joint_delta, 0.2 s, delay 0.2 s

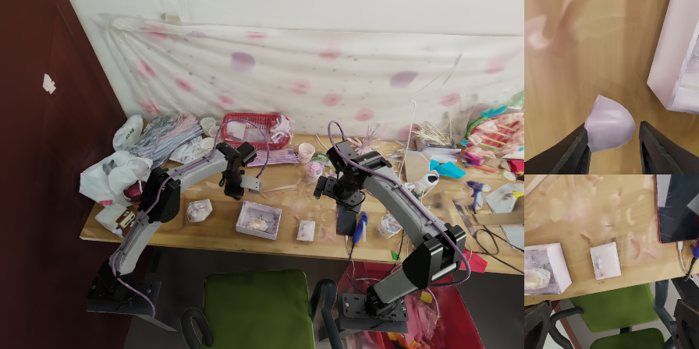R joints 29 90 86 -77 -2 47, 269 -247 214, 12 11 -99, -30 -94 -15, 89. L joints -40 142 126 -70 5 50, 371 70 53, -1 -10 -99, -100 1 1, 34. Camera -184 -32 997, 57 1 -82, 6 -100 3

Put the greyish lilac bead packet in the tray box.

R500500500500500500501 L438496609395438042466
